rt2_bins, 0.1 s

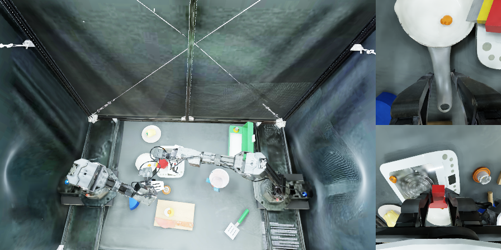R 115 69 97, 4 21 -98, -98 21 1, 22. L 39 204 35, 55 18 -81, 20 -98 -9, 23. Camera -206 16 1263, 43 -2 -90, 2 -100 3

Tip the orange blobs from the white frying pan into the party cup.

0 128 128 127 128 128 128 255 128 128 128 128 128 128 255
